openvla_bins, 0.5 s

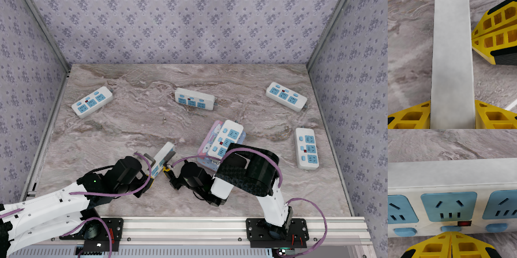R -99 143 980, -73 -26 63, 61 -68 42, 0. L -170 165 931, 37 -3 93, 81 51 -30, 29. Camera 932, 0 -52 -85

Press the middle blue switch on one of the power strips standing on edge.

123 125 129 127 128 126 0 127 127 128 128 127 127 57
